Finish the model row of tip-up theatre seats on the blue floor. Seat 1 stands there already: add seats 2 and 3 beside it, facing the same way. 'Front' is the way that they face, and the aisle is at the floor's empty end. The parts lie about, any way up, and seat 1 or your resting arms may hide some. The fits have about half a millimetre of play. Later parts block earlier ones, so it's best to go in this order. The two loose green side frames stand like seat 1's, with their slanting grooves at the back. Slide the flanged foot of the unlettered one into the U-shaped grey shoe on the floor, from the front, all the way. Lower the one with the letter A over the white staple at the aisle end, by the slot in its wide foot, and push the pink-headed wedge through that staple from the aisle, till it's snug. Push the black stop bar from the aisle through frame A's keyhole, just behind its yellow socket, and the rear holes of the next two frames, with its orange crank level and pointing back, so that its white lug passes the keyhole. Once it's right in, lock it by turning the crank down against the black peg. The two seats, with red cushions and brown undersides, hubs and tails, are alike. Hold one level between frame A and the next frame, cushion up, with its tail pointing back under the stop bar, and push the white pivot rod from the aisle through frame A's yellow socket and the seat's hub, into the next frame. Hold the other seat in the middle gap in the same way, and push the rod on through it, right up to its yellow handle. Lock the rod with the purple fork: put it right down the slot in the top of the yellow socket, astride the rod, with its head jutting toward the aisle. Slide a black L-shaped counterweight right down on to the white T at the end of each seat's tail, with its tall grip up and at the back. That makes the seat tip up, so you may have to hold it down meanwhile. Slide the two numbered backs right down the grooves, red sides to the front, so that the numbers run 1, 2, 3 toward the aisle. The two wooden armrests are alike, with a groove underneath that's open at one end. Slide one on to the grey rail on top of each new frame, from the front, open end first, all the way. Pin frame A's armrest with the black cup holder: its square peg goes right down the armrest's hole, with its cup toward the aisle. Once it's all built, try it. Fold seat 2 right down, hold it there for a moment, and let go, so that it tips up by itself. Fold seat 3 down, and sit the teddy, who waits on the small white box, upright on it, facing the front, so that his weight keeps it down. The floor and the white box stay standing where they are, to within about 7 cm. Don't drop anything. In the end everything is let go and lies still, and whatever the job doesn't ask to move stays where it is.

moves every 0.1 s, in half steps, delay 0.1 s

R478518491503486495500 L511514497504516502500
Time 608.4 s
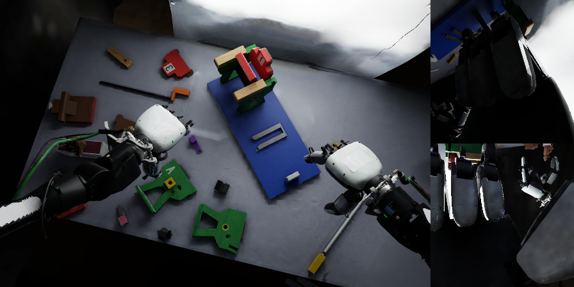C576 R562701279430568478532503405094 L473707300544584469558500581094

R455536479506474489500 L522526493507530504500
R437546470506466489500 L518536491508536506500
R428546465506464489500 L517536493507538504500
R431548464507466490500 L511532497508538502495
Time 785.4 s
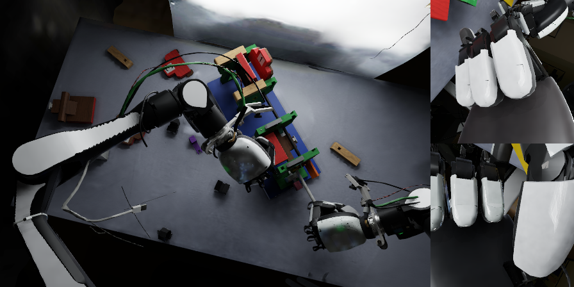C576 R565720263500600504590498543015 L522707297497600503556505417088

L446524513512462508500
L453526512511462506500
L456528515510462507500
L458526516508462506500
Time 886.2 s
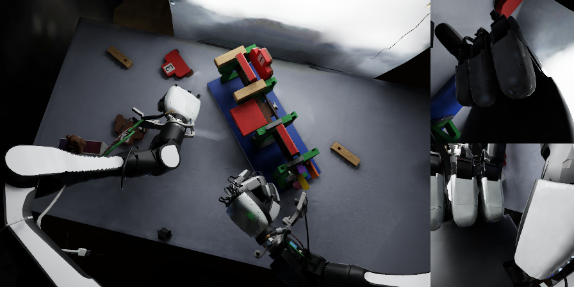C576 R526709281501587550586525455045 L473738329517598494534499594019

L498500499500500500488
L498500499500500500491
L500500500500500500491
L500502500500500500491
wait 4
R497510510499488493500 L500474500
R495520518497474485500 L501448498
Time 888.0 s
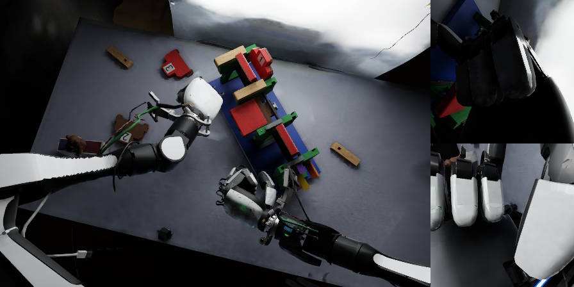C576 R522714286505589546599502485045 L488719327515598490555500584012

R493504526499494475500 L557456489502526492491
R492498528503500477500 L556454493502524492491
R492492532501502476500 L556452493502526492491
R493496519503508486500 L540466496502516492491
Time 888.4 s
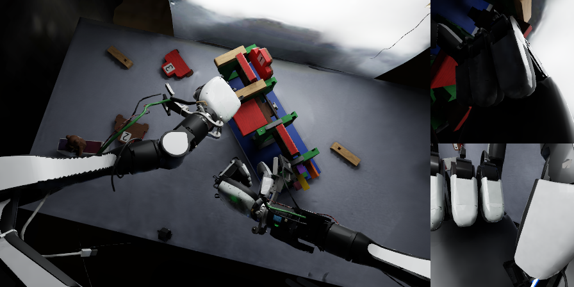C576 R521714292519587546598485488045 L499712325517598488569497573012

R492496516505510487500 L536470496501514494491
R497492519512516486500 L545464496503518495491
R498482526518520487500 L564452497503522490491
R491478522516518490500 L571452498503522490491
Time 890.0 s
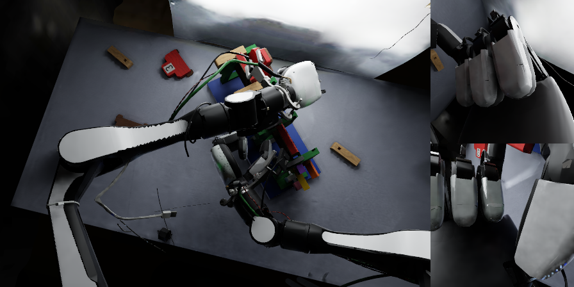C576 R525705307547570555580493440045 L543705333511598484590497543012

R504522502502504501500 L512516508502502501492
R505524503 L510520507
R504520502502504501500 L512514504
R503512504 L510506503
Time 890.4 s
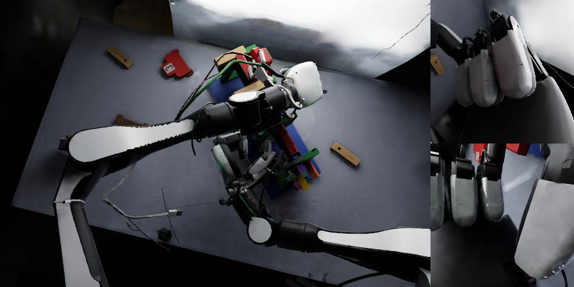C576 R526708308547569555579495439045 L545709334510598484590498543012

R502512501 L505500503
R504514502 L504496502
R502518501 L502496501
R502518501 L502496501
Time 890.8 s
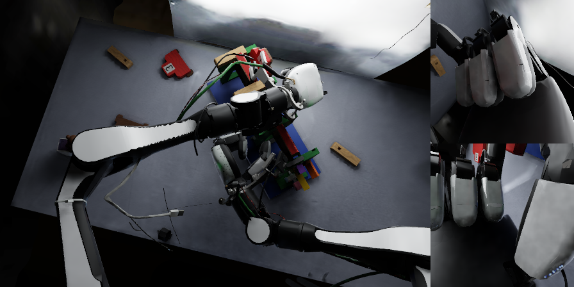C576 R526711308547569555578496438045 L545710334510598484590498543012

R503512499 L502496501
R503504499
hold
hold
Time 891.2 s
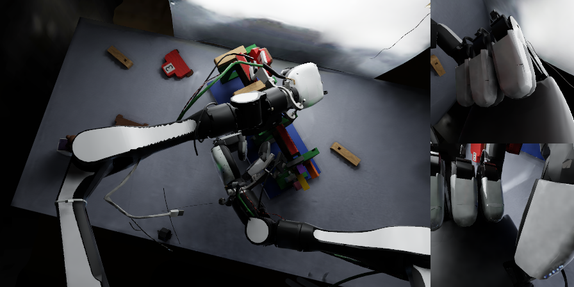C576 R526712308547569555578495438045 L546710334510598484590497543012

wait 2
L502504501
L502512501
L501512498
L499516497500500500492
L499516497
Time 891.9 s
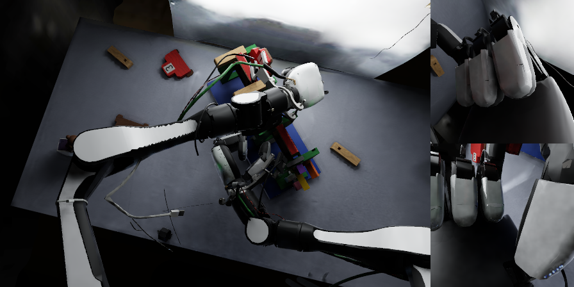C576 R526712308547569555578495438045 L546710334511598485590496543012

L498518499
L498520499
L498514499
L498510499
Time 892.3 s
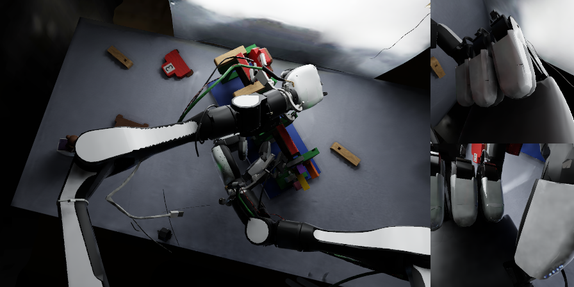C576 R526712308548568556578496438045 L546712334512598485590496543012

L498508499
L498510499
L498510499
L499508497
L499508497
L499508497
L496506498
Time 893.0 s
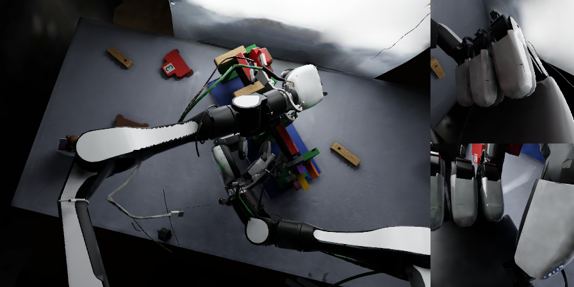C576 R526712308548568556578496438045 L546712334512598485590495543012

L496506498
L500496500
L500496500
L499496502
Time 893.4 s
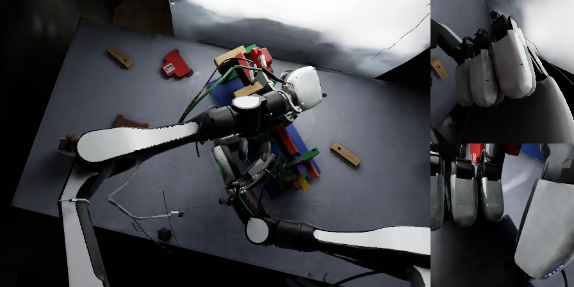C576 R526712308548569555578495438045 L546714334511598485591496542012

L499496502
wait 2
L501504498
L500510500
L500512500
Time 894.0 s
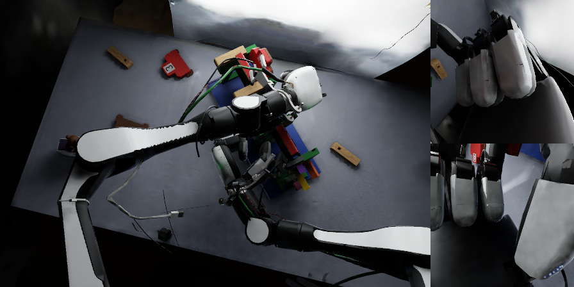C576 R526712308548569555578495438045 L546714334512598485590496543012

L498516499
L500512500
L500508500
L500504500
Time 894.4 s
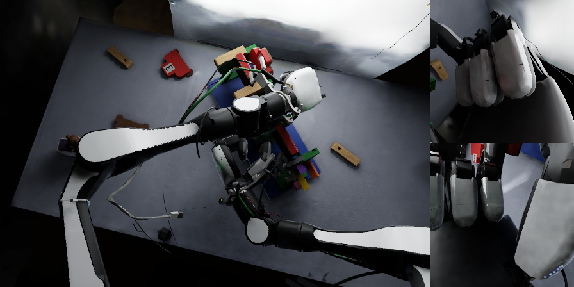C576 R526712308548568555578496438045 L546715334512598485590496543012

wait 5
L498502499500500500516
L498502499500500500516
L498502499500500500512
L500498500502500501508
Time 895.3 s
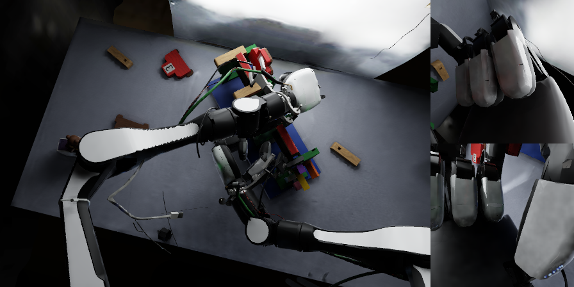C576 R526712308548568555578495438045 L546716334512598485590496543016

L500498500500500500506
L499500502500500500505
L499500502500500500505
L500500500500500500505
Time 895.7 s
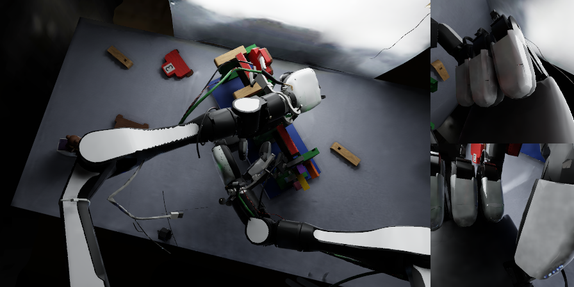C576 R526712308548568555578495438045 L546716334511598485591496542018

L502494496500500500505
L505486496501500498505
L500464500501500498505
L497442505
R492490498 L498424508
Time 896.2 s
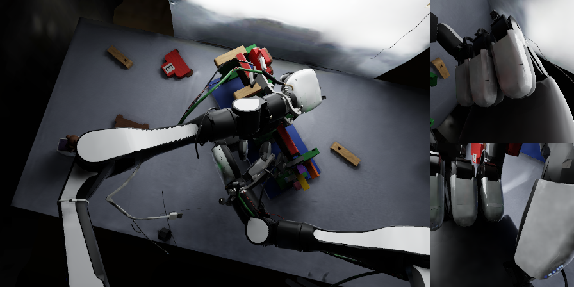C576 R526712308548568555578495438045 L546713333511598485591497542018

R483480493 L498418508
R481480493 L498434504
R469482486 L474450493497498501508
R462486482 L449460485495496506508
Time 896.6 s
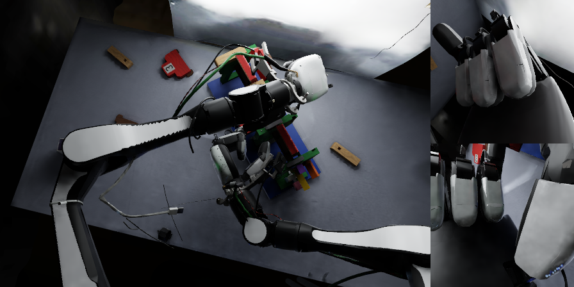C576 R525710307549568554577495437045 L545699334512598485590496542019

R458488481 L437464483494496508507
R456486481 L432472483495496506510
R458486481 L430480479493494505509
R458486481 L424488477492496507508
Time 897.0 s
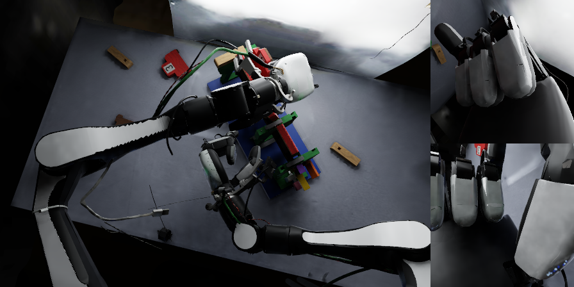C576 R518708304549568554577494437045 L533694330507598480589503545024

R471492487 L449492485495498506506
R483496493 L453498487495496504510
R494496499 L444506482494496508510
L431508476491494509508
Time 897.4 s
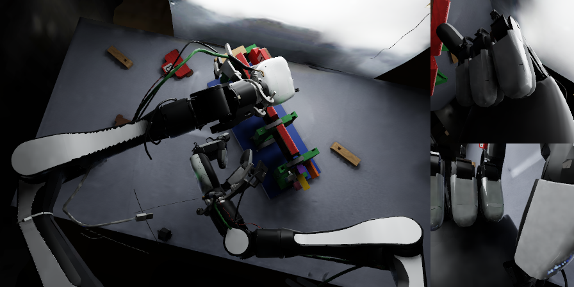C576 R514706302548569554578495438045 L522694326503597475588509547028

L450504488495494506507
L455514490497494505511
L451528486496494507511
L439538482494494511509
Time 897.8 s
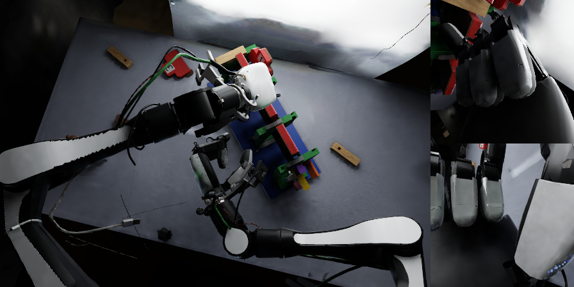C576 R514706302548569554578495438045 L512697323500596471585516550034

L453528491495496509507
L458530499497494505512
L454540501499490506512
L444548500498488508510
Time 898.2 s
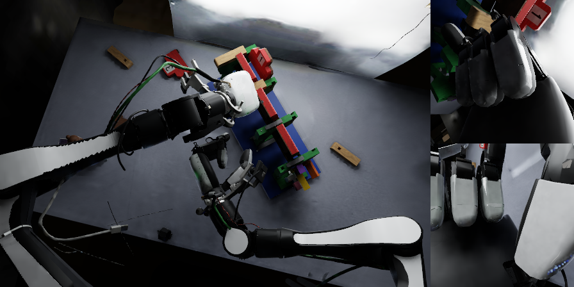C576 R514706302548569555578495438045 L503704322496595468582522554039

L461530502499494506507
L462528508503492504513
L457534514505488503513
L443546514506488505510
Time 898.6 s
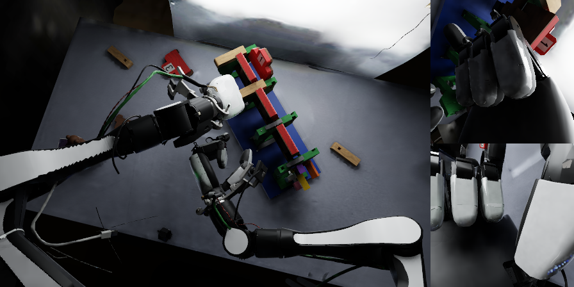C576 R514706302548569555578495438045 L495711322495594467577525560046

L458530512504492505508
L457526509504494505515
L450530510507490504514
L435538507507486508511
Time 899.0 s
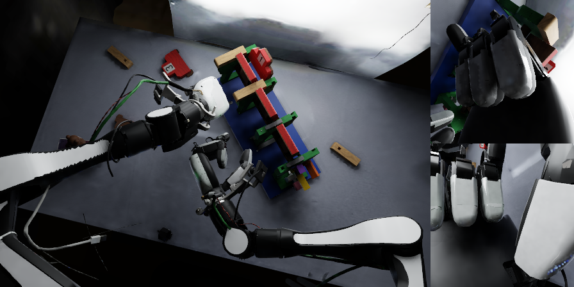C576 R514706302548569555578495438045 L486718324495595470571524566055

L453524507505492507508
L455518504507492508516
L445520501512488508515
L429528497511486513512
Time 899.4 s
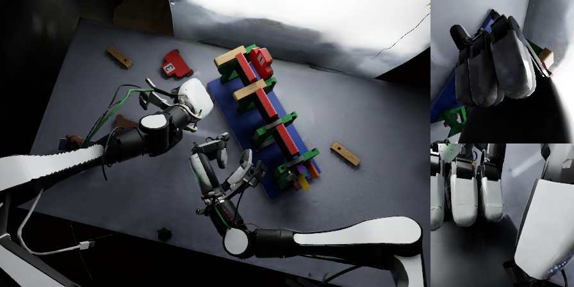C576 R514706302548569555578495438045 L476723326494596474564524574065

L446518499508490511508
L448512496511490510512
L443514493516486508511
L435518487516486513509
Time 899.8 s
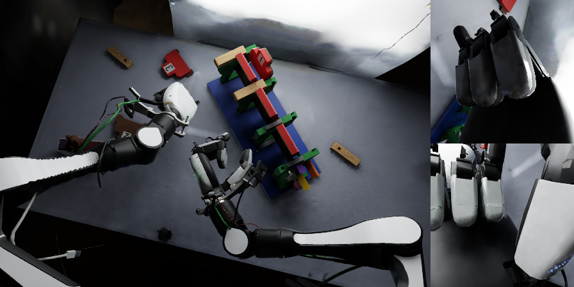C576 R514706302548569555578495438045 L465727325492598481555521581073

L429514486519484512507
L432512483520484508506
L433510481520488510505
L459506488512494508505
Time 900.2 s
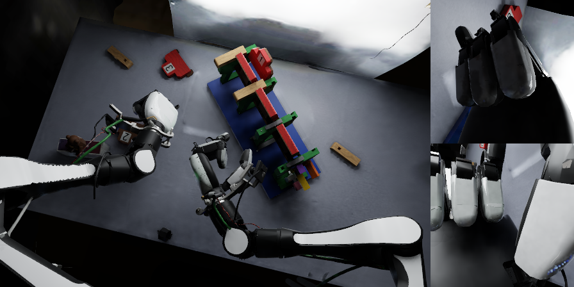C576 R514706302548569555578495438045 L452731323488599492544512589076

L469504491509496505500
L471502492511494501500
L465504489510494503500
L472504490508496502500
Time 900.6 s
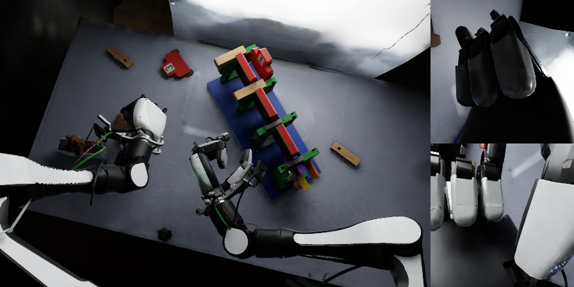C576 R514706302548569555578495438045 L445731321486599499539506592077

L480502492505498503500
L483502493505498503500
L488502494
L488502494504498500500
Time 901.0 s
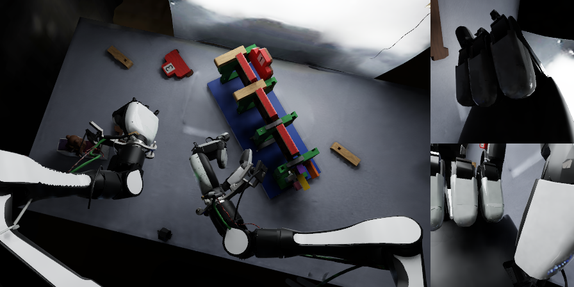C576 R514706302548569555578495438045 L440732319486599503537502593077

L488502494504498500500
L488502496505498503500
L495502497
hold
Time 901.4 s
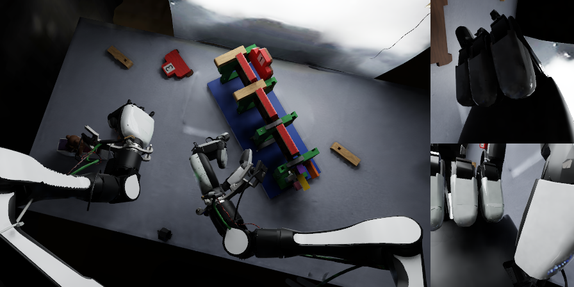C576 R514706302548569555578495438045 L438732319485599506535499594077

hold
hold
L502514510
L504526518498500499500
L505528521
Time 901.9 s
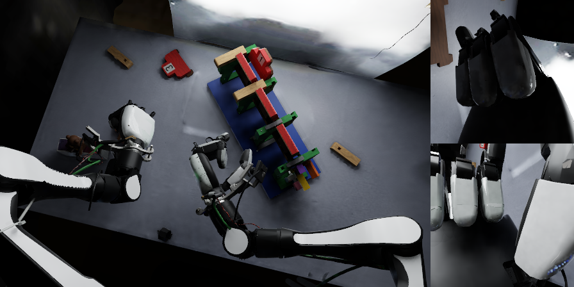C576 R514706302548569555578495438045 L438733319485599507535499594077

L505520516
L502518510
L502518505
L501518503
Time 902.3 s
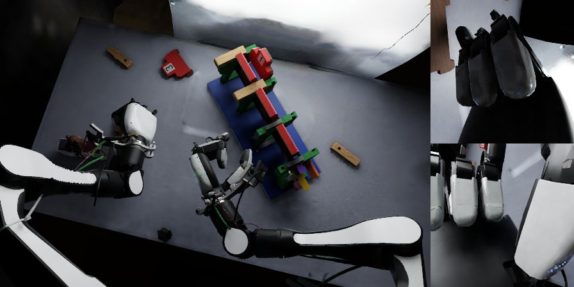C576 R514706302548569555578495438045 L439738322485599506535500594077

L500516500
L499514502
L499512502500498500496
L499512502
